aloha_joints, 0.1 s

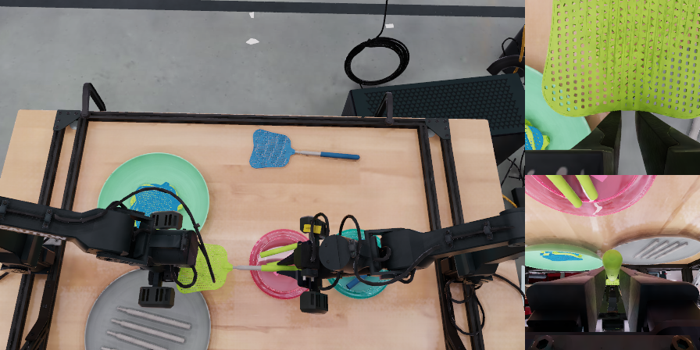R joints 5 84 37 7 3 5, -24 -73 120, 0 78 -62, -100 1 1, 12. L joints -4 89 62 -48 -1 -3, -21 143 110, 0 -25 -97, -100 2 0, 10. Camera -189 -28 1021, 37 0 -93, 2 -100 1
[-0.062, 1.557, 1.074, -0.840, -0.020, -0.046, 0.13, 0.088, 1.472, 0.651, 0.117, 0.059, 0.083, 0.15]

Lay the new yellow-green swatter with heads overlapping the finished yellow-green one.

[-0.067, 1.508, 1.028, -0.809, -0.023, -0.049, 0.13, 0.095, 1.461, 0.628, 0.171, 0.071, 0.085, 0.00]
